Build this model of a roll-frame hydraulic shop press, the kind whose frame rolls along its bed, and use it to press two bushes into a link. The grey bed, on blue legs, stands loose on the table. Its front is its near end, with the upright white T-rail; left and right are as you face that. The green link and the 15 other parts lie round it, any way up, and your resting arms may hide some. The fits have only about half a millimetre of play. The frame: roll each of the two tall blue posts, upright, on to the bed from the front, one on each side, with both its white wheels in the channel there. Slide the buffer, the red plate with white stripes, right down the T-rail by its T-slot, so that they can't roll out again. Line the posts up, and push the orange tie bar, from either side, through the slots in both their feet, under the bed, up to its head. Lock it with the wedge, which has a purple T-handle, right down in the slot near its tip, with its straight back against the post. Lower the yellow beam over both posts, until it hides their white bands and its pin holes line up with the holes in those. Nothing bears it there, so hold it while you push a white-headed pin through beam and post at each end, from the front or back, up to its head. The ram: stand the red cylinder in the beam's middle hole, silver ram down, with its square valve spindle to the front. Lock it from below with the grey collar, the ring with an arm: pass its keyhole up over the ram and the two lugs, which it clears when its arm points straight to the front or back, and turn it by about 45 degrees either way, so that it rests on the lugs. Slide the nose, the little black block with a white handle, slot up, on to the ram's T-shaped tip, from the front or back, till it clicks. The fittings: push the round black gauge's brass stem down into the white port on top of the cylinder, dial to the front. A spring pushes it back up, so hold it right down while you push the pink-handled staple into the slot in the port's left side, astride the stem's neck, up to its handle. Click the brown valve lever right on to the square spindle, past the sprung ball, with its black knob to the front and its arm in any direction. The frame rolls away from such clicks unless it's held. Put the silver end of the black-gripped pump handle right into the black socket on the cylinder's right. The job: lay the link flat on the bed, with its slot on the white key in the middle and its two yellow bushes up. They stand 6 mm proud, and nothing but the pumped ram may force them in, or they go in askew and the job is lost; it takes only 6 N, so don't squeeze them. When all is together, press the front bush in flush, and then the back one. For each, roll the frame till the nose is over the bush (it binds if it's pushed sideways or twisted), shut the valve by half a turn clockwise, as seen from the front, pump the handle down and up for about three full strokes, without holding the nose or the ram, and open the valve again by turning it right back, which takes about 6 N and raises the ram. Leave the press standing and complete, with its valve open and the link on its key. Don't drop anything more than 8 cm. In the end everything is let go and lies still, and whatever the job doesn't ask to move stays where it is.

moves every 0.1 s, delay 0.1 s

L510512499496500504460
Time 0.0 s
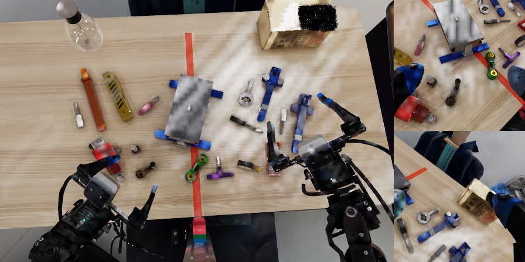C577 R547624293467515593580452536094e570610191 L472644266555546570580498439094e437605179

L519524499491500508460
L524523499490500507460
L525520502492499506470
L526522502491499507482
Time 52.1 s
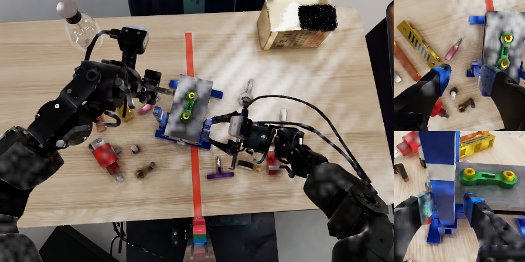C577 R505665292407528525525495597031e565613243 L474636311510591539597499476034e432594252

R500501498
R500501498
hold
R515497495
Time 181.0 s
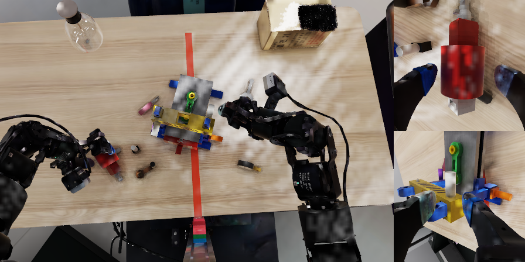C577 R516647298440569540569570483029e559623224 L443678277546589493417540462065e424602237

L506507498
L505504498
L503503498
L502502498499501500460
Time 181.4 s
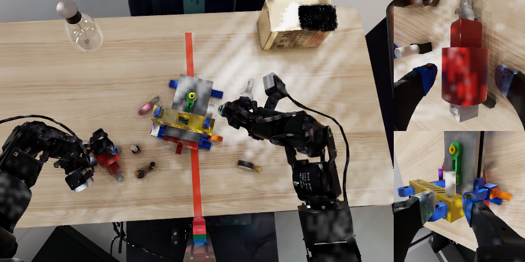C577 R516647298440569540569570483029e559623224 L444680277546588493417540462065e425603237

L502502498499501500460
L502501498499500500460
L502501498499500500460
L501501498499500500460
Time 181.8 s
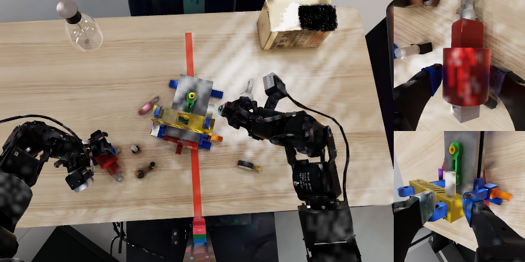C577 R516647298440569540569570483029e559623224 L445680277546588493417541462050e426603237

L501502498500500500460
L502501498
L501501498
L500501498
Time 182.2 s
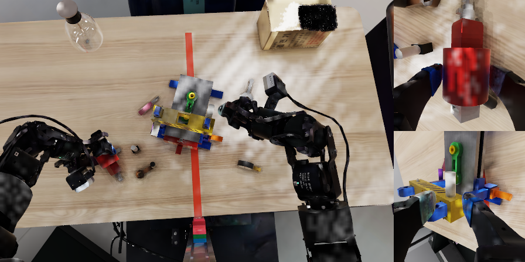C577 R516647298440569540569570483029e559623224 L445680277546588493417541462050e425603237

L500501498
hold
L500501498
L500501498
hold
R501500498502496501510
R501500494505491502510
R504501492506490502506 L500501498
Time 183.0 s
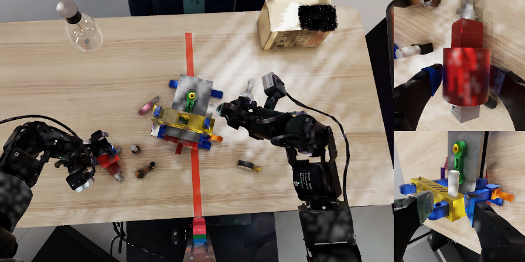C577 R516646298437567539569572489035e559622224 L445680277546588493417541462050e425603237

R506503492506491501500
R506503492506491501500 L502488500499498498490
R505503492506491501500 L504474502499495496490
R506504492506492501500 L507470507501490491490
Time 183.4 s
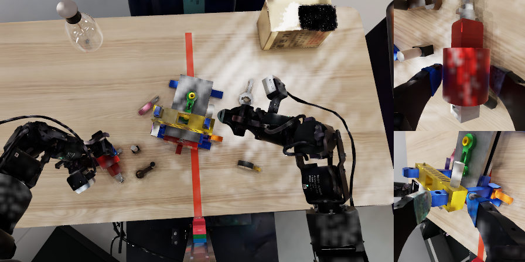C577 R516645295429561536567574507038e562622222 L446679276547588492417540460050e425602236

R505503492507492501500 L507473513502486488490
R506503492508492501500 L508478512500485487490
R506503493508492501500e499501494 L509479509499485486490
R506503493508493501500e497502494 L509478509498485486490
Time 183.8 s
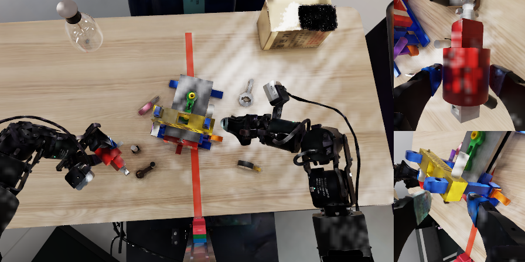C577 R518646291423555533563574524038e564621220 L450670279561580501433552446050e421600233

R504501493508494502500 L508477508497485486490
R504502492508494502500 L508477507496485486490
R505502493509494502500 L508476507496486486490
R507502493511494502500 L508476506495487486490
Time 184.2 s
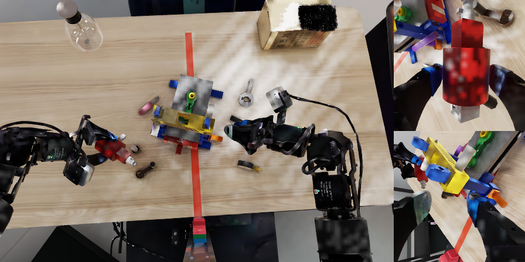C577 R519646288418548531557571540038e563621217 L454663281573567511457559431050e420600229

R507502492513494502500 L507475506494487486490
R508502491515494502500 L507475505493487486490
R508502491517494502500 L506475504493487487490
R509502491518496501500 L507475503492488487490
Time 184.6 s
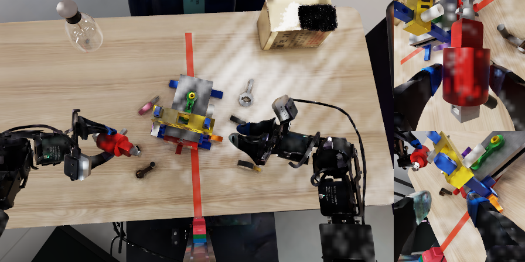C577 R521644286413537533550563560038e567619216 L457655283582554520482557420050e419600226

R513509482518494497500e575421534 L507474502491488487490
R520509479522496496500e551438524 L507474502490489488490
R526508479525498496500e533455512 L507474501490489489490
R526505479526500496500 L508475501489489489490
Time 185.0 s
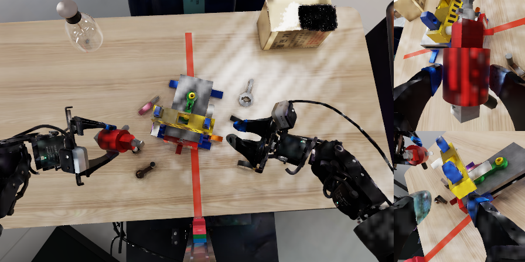C577 R520644285411527537546548575038e584605222 L460647283586544527505545411050e417598222

R518502484524501496500 L509475500488490489490e492485495
R510501490519504496500e505491497 L509477500487491491490e491483497
R507499496518505496500e505492500 L508477501486491494490
R505499495517504494500 L511475504487490494490
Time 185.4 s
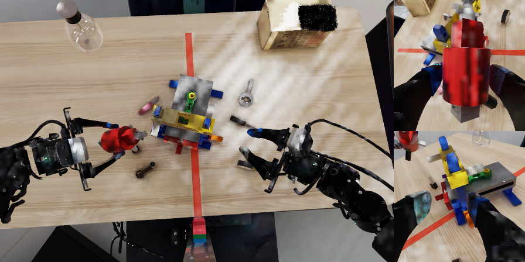C577 R526645281414517548550519584038e588600220 L464641282587538531524524406050e414594219

R503497497518506494500 L513476503487491494490
R502498496517507493500 L514480503486492496490
R502497497516507493500 L514480505486491497490
R501495498516507492500 L517479508486490498490
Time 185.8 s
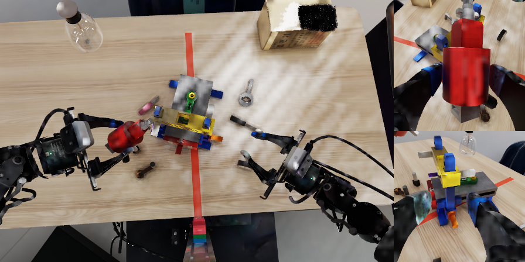C577 R528645280420512558558492581038e588599219 L469635283585541534538500407050e413590219

R500495498516508491500 L518482508486491499490
R499495499515508491500 L521484509486491500490
R499495499514508490500 L522486511486491501490
R497495500514508489500 L527486512487492502490
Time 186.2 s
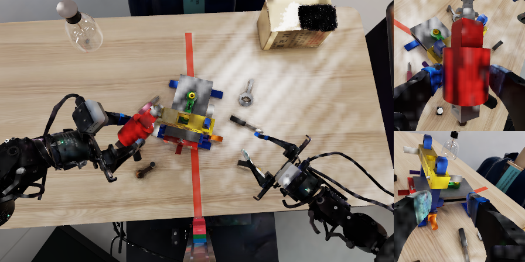C577 R528643280428506569563466570038e588599216 L475633285579551536552478417050e413589221

R497495500513508489500 L529487514488492502490
R497494501513508489500 L531488515488492503490
R496494501513508488500 L532491516487492504490
R495494501512508487500 L535492518488492505490
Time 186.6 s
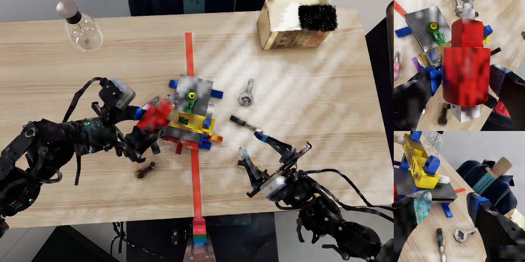C577 R527640281438502579562440550038e587600214 L485633290568566532566464434050e418595231

R495494501511508487500 L536493519489492505490
R494494501510508487500e492509486 L538494521489492506490e541521538
R493494501510508487500e490512483 L538496522488492507490e549519538
R498496501505506494500 L529493514494495501490
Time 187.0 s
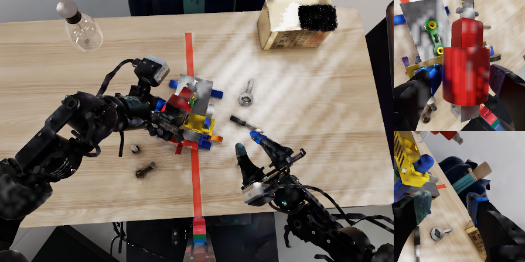C577 R525639282447500585552421533038e586602212 L496635298554580526579462451050e430600245

R498496501504505494500 L529495513495497502490
R498495503507506489500 L527500519491494507490
R496495501506504493500e489509486 L525497517494496505490e536499521
R496496501505504493500e486511482 L527492508e529502512
